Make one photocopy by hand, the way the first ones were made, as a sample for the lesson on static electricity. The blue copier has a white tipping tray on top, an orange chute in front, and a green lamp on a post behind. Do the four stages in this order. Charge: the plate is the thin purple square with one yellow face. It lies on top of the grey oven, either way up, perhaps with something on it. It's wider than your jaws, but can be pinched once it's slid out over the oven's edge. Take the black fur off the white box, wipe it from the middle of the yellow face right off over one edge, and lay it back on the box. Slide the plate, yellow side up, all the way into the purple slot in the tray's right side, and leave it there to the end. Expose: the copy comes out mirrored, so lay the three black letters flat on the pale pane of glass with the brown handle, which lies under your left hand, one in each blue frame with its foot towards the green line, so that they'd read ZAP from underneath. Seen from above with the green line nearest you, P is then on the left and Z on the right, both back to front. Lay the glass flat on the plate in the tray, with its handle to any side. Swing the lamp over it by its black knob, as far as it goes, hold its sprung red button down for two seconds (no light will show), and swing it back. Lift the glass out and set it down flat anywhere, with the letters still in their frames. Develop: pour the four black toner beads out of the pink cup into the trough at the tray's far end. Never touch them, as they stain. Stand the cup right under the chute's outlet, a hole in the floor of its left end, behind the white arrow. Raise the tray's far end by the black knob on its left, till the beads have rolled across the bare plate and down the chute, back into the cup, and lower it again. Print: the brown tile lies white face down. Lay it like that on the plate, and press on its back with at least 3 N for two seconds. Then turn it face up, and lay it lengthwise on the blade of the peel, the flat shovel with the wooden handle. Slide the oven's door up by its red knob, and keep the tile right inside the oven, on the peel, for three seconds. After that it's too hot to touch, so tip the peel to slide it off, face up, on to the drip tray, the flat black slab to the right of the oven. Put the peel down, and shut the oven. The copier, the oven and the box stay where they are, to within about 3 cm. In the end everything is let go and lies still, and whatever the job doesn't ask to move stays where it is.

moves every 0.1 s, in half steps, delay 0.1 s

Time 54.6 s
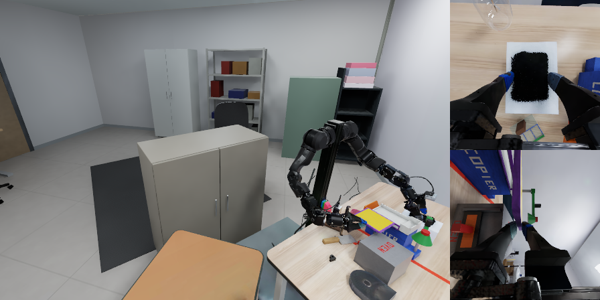C523 R664671442598501479500400498008e592639491 L761688473540575448420502441064e717635547

L494512501
L492512502
L492512502
L493510503
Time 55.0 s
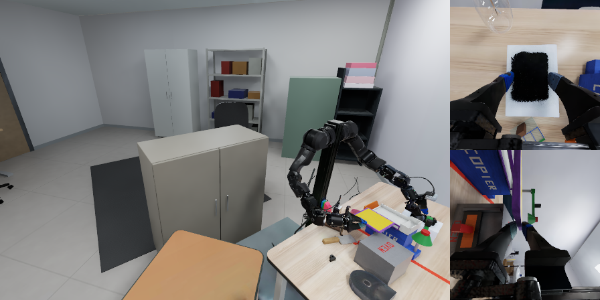C523 R664671442598501479500400498008e592639491 L762688472541574447420502440064e716635546

L493510503
L493510503
L493510503
L492510502
L492510502
L492510504
L494510505
L494510505
L494510505
R500506500 L494510505503500502530
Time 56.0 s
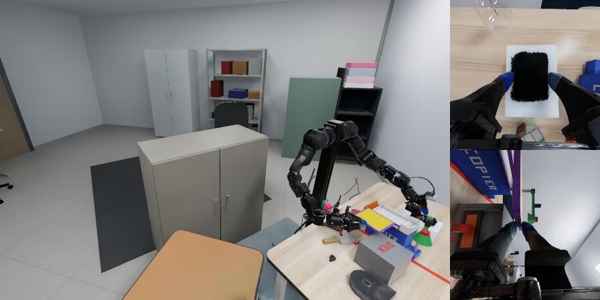C523 R664671442598501479500400498008e592640491 L762689472541575447420502441064e716636546

R500512500 L494510505503500502530
R499522497 L497504501502500501519
R499530497498502499493
R506532499e537516503 L499498497
